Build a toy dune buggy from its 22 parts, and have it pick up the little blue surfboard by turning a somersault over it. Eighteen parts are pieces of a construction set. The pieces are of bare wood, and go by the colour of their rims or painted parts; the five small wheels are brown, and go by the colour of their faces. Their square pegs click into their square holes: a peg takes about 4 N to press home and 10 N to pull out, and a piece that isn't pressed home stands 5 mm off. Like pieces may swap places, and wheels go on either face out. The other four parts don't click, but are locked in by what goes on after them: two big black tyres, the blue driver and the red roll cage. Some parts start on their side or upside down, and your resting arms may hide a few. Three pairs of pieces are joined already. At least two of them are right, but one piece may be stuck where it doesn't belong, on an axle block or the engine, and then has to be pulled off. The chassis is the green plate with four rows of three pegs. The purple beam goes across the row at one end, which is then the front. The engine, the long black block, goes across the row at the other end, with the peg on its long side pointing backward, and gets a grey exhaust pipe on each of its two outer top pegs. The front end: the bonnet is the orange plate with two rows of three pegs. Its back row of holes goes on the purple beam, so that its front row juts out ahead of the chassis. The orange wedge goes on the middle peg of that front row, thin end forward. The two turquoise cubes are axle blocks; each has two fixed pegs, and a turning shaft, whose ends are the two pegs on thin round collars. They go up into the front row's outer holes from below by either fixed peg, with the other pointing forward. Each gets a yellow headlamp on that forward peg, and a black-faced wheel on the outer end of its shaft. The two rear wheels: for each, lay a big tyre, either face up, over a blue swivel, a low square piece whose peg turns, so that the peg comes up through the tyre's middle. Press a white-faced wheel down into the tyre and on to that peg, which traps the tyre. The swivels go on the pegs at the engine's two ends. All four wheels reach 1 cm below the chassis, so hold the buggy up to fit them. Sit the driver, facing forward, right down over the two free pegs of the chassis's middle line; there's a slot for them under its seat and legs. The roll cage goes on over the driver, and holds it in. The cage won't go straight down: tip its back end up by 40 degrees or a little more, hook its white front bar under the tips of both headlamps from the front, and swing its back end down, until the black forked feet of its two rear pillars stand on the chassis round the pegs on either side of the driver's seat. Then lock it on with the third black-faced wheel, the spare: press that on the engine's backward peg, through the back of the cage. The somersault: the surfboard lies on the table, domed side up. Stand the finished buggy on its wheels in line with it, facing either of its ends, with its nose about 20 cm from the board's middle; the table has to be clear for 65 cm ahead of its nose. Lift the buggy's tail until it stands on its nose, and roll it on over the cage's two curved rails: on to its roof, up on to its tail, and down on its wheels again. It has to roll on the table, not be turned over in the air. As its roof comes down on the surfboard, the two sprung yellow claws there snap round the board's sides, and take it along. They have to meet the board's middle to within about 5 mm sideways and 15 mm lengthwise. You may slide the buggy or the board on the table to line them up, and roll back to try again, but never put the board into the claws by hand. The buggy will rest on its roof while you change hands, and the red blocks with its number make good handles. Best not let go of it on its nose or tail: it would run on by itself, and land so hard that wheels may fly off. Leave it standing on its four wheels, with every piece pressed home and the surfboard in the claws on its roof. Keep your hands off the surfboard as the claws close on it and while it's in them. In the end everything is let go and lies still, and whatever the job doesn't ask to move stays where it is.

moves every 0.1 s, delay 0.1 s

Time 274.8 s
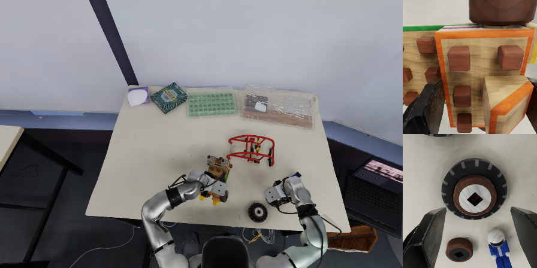C562 R588738299498600501467498594061e593684254 L514723304534594505467517407063e463681274

R501511499
R501510500
R502510499e498498503
R502511499e498499503
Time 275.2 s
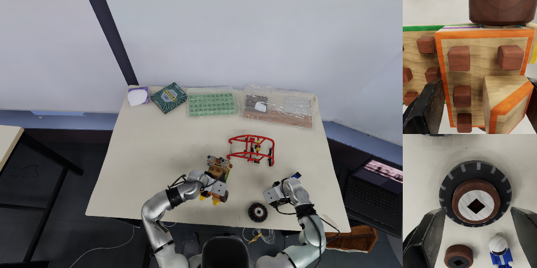C562 R588742300498600501466498594061e592685254 L514723304534594505467517407063e463681274

R502511497
R501511498
R499509499
R500506499
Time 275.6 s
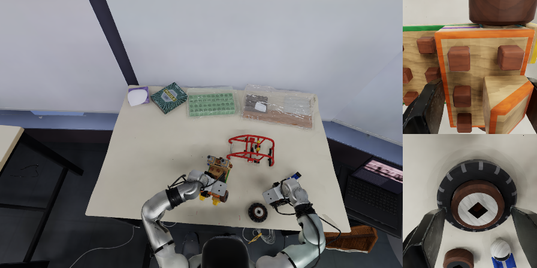C562 R588744300498600501466499594061e592685255 L514723304534594505467517407063e463681274

R501504498
R501503498
R501503498
R501502499
R501502499
R500502499
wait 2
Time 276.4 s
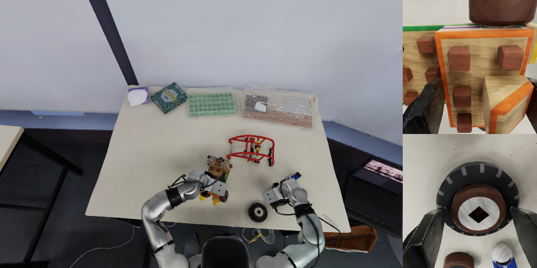C562 R589745299499600500467499594061e592686255 L514723304534594505467517407063e463681274

hold
hold
R500500500500500500477
R500500500500500500477
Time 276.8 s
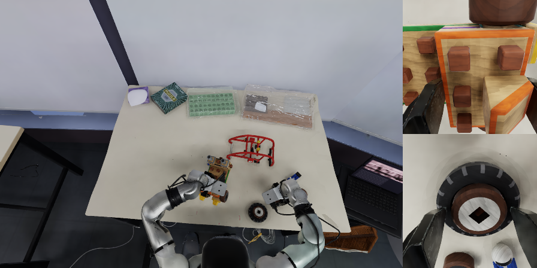C562 R589745299499600500466499594056e592686255 L514723304534594505467517407063e463681274

R500500500500500500487
R500500500500500500488
R500500500500500500488
hold
R500484500501500502490 L499500486
R500467500501499504490 L498500473501499500490
R487458503507498515490 L499500470
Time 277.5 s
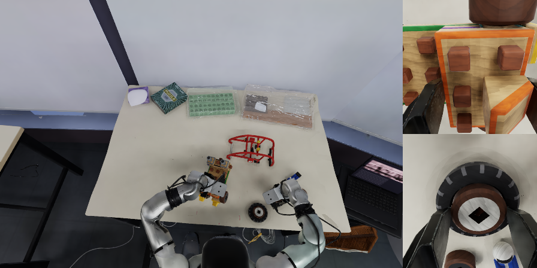C562 R590743299499600500467500594051e592685254 L513723302533594505467516407063e462681274

R473459507513496526490 L500501474
R461465509516495532490 L501501486
R453467512517494534490 L500501495
R449468513517494534490
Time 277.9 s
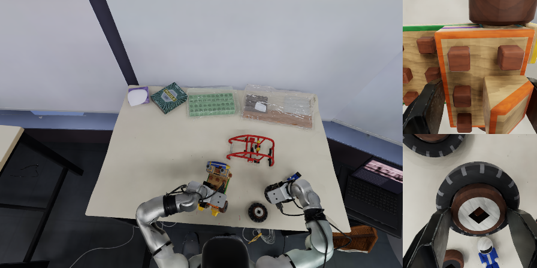C562 R580731301469594514467475591051e595681250 L513723293533594505467516407063e459680272

R449466512518495534490 L500502501
R450465512518496535490
R451464512518496535490
R451463512518495535490
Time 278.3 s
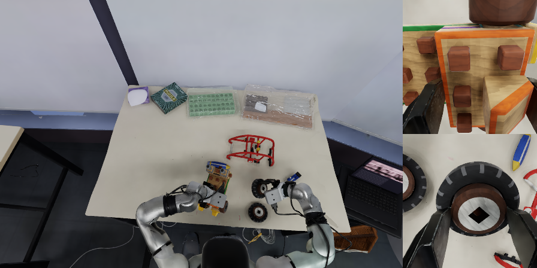C562 R564723305436572528477447582051e596684248 L513723293534594505468517407063e459680272

R451463511518495534490
R459466510516496530490
R467470509514497526490
R476478508510498519490
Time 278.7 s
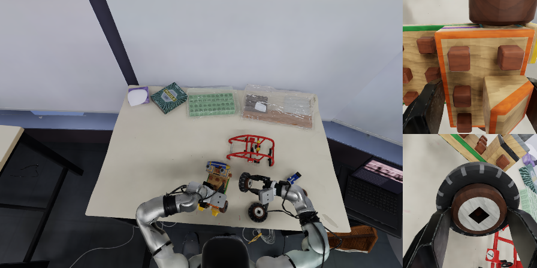C562 R550716308417544534492430571051e595688249 L513723293534594505468517407063e459681272

R482484507507500513490
R487490506505500507490
R489494505503500504490
R492495504502500502490
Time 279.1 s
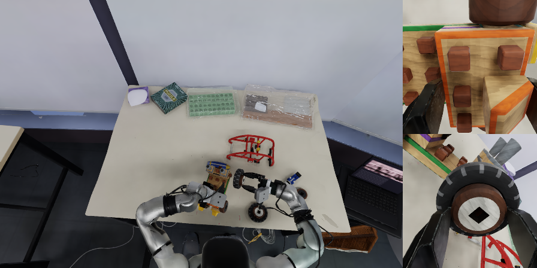C562 R544713310412531535501425566051e593692251 L513723293534594505468517407063e459681272

R497493504
R499493502
R498492501
R498492501
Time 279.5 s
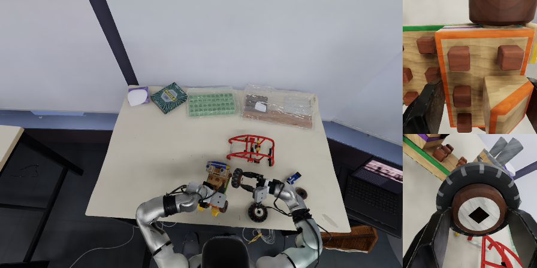C562 R543713310412531536501425566051e593692252 L513723293534594505468517407063e459681272

R498493501
R500494501
R500495501
R500496500
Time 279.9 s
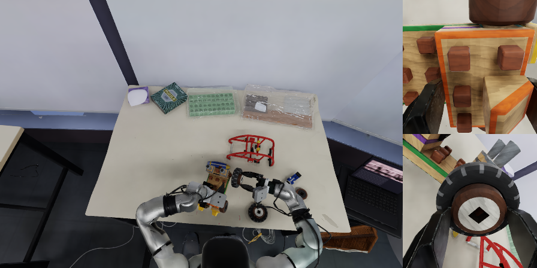C562 R543712311412530536501424566051e593692252 L513723293534594505468517407063e459681272

R500497500
R500498500
hold
hold
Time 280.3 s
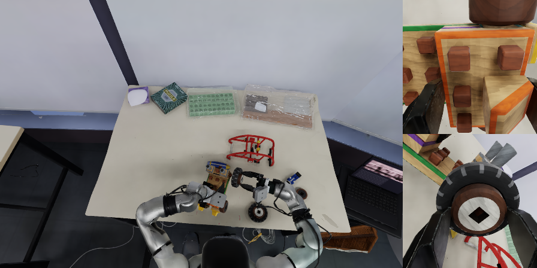C562 R543711311411529536502424565051e592692252 L513723293534594505468517407063e459681272

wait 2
R497500501501499501490
R494499502502498501490
R494499502
R496501501
R498503500
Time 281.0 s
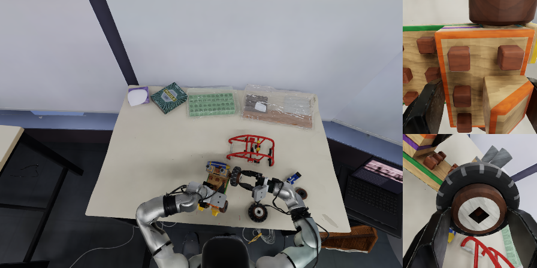C562 R541710311410527536502423564051e592693253 L513723293534594505468517407063e459681272

R498503500
R499503500
R499503500
hold
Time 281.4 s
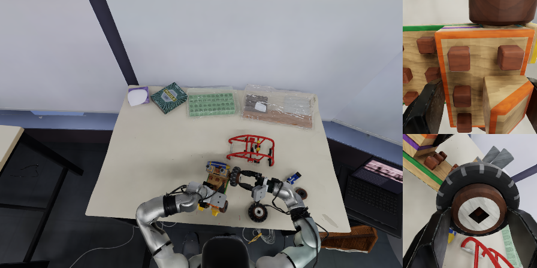C562 R541711311410527535502423563051e592693253 L513723293534594505468517407063e459681272

hold
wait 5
R499500500
R499501500
R498501500
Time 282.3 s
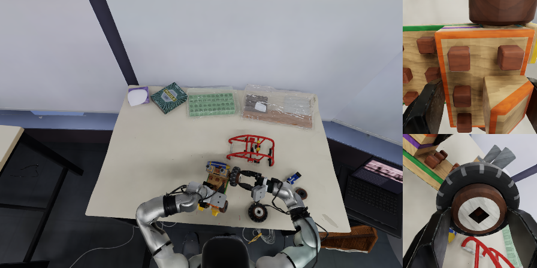C562 R541711312411527536502423563051e592693253 L513723293534594505468517407063e459681272

R497501500
R497501500496500501490
R497501500492501503490
R497500500500499500490
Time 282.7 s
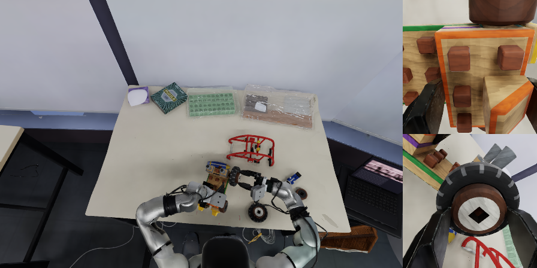C562 R541712312411528535502425566051e591693254 L513723293533594505468517407063e459681272

R497500500511496497490
R497500499506498499490
R497500499495501502490
R497499499494501503490 L502499500
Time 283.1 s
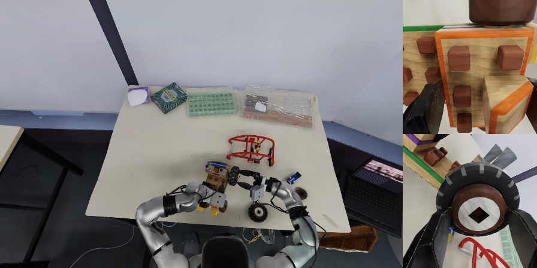C562 R540712312411528535500421562051e591694254 L512724294533594505469516406063e459681272

R497500499499499501490 L502499500
R497500499 L502499499
R497500499 L502499499
R497500499 L502499499
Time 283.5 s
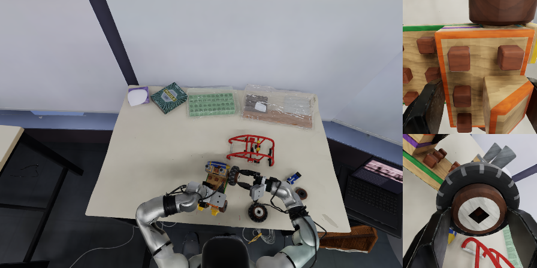C562 R540712312411528535501423564051e591694254 L512724294533594506469516406063e459681272

R497500499 L502499499
R498500498
R497500498
R498500498
R498500499
R498500499
R498500499
hold
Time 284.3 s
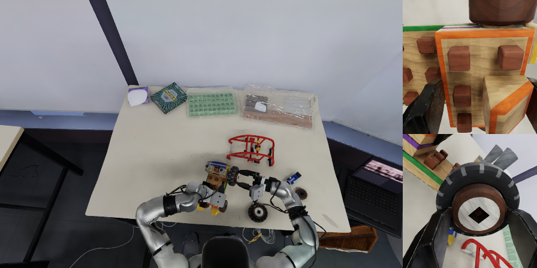C562 R539712312410528534500423564051e591694254 L513723294534594506468517407063e459681272

L498500501
L498500501
R498501500 L501499499500501499490
R495502500 L504499497500503498490
R494502500499500501490 L507498496500505498490
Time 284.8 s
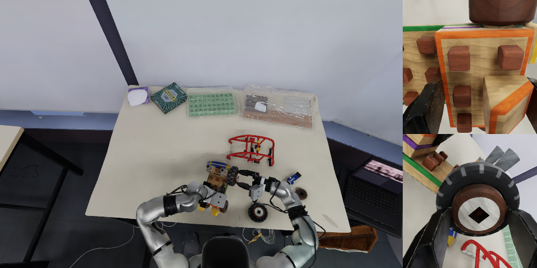C562 R539712312410527535501423563051e591694255 L513723293534594506468517407063e459681272

R495502499 L508498495500506497490
R495502498499499501490 L510496494501507497490
R495502498 L513496493501509496490
R495501498 L512496494501509497490
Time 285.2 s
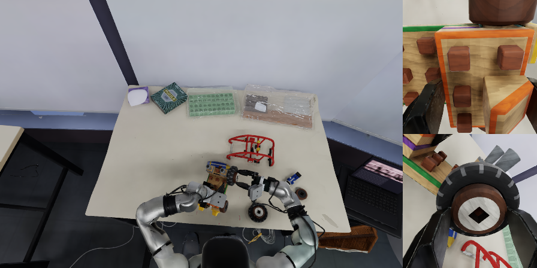C562 R538712313411527535501423563051e591694255 L513723293534594505468517407063e459681272

R495502497 L512496494501508497490
R496502498 L509497495500506498490
R497501498 L506498496500504498490
R498501498 L504499498500503499490
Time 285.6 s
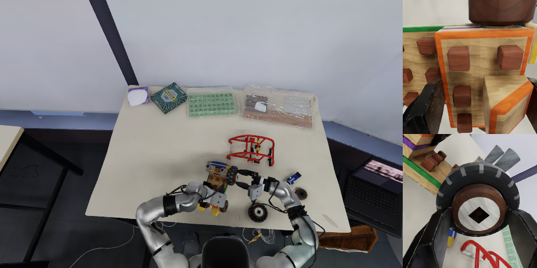C562 R538712313411527535501423563051e591694255 L513723294535594505468517407063e459681272

R499501499 L501499499501501500490
R500501499499500500490 L499500500500500500490
L498500501500499500490
L499500501
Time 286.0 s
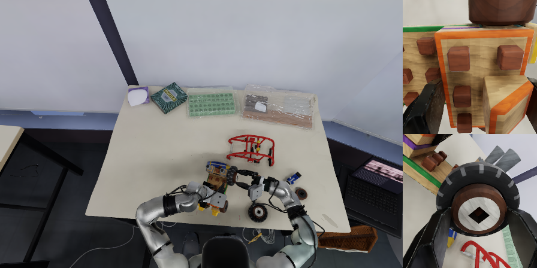C562 R538712312410528535501423563051e590694255 L513723293534594505468517407063e459681272

hold
hold
hold
R500500500500500500521
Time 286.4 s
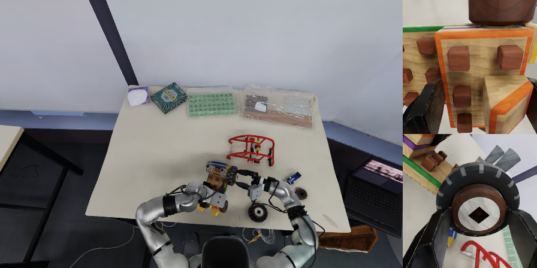C562 R538712312411528535501423564051e590694255 L513723293534594505468517407063e459681272

R500500500500500500521
R501501500500500500514
R501503499 L500500502
R501502500 L500500502
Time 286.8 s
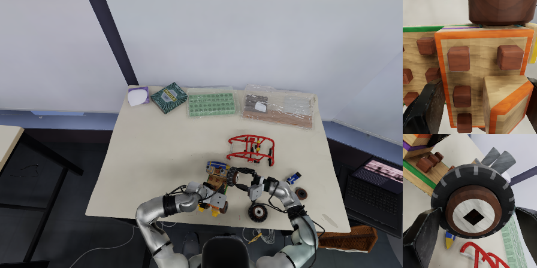C562 R538712312410527535501422563070e590694255 L513723293535594504467516407063e458681272

R501502501 L500499502
R501501501 L500500502
R511493492499500498500
R522486482498500496500
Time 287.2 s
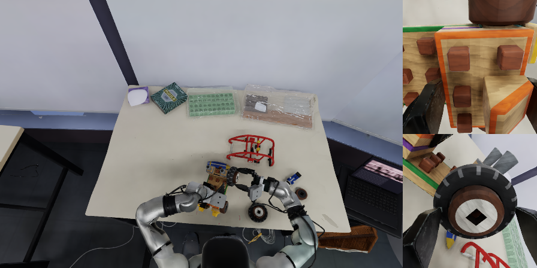C562 R539712312410529534500423564070e592692253 L514723293535593505467517407063e459681272

R527487477495501486500
R524492477492501477500 L497502500
R521507477490501470500 L497502500
R521519476488501469500 L498501499
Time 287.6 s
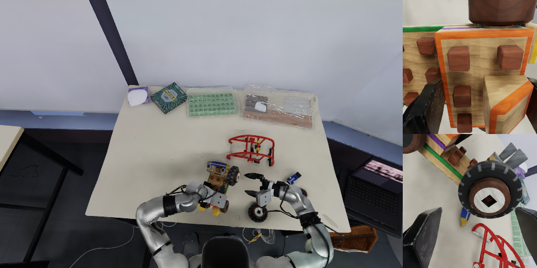C562 R548710303421552531482431570070e596683246 L514723293536593506467518407063e459681272

R523527476487501467500 L498501499
R525529476488501466500
R527529476488502466500
R528528476489502465500
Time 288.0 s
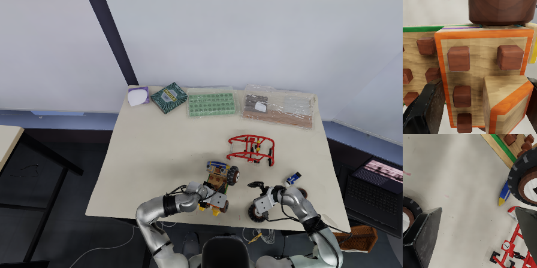C562 R555718294446582519460455579070e597676243 L514723293535593505468517407063e459681272

R529527477489502465500
R530527477489502465500
R526524482491503470500
R520521487493502474500
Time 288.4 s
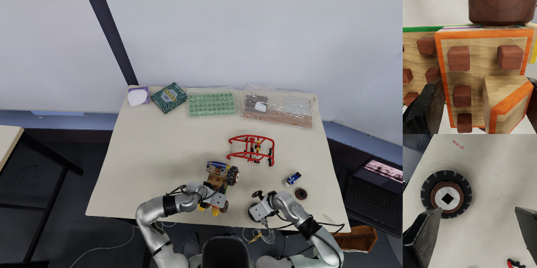C562 R562727285481598505448486584070e596675245 L513723293535594505468517407063e459681272

R514519494496502482500
R511518498498502488500
R509511500500502494500
R506505501501501497500
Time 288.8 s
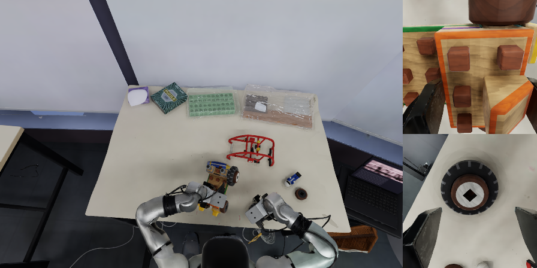C562 R565732283495600500447497585070e596677248 L513723293535594505468517407063e459681272

R504501502
R504500502
R504500502
R504500502
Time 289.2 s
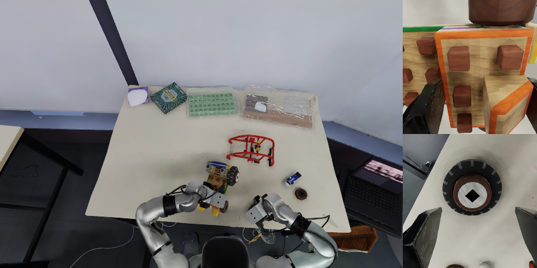C562 R565733282497600500447498585070e595678248 L513723293535594505468517407063e458681272

R503501502
R502501501
hold
hold
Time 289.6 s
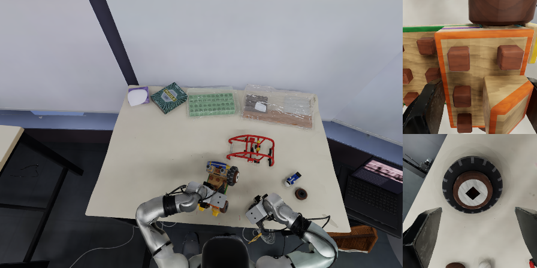C562 R566733283498600501447498585070e596678248 L513723293535594505467517407063e458681272

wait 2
R501508499499501499491
R502516498499501499491
R502520498499501499495
R501518500
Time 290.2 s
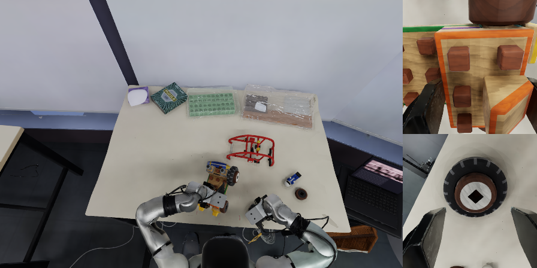C562 R566737282498600500448499585062e596679248 L513723293535594505467517407063e458681272

R500515501
R500509500
R500507500
R499507500
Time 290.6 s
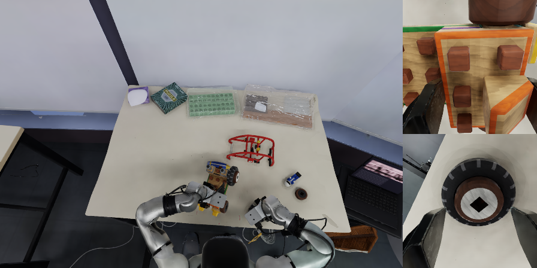C562 R567741282499600500448500586062e595681249 L513723293535594505467517407063e458681272

R499509500
R499509500
R499509500
R498507500
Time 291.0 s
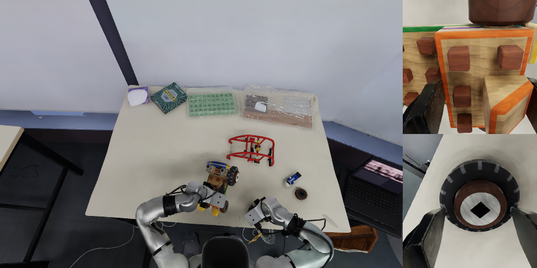C562 R567744282499600500448500586062e595682249 L513723293535594505467517407063e458681272

R498504500
R499501500
R499501500
hold
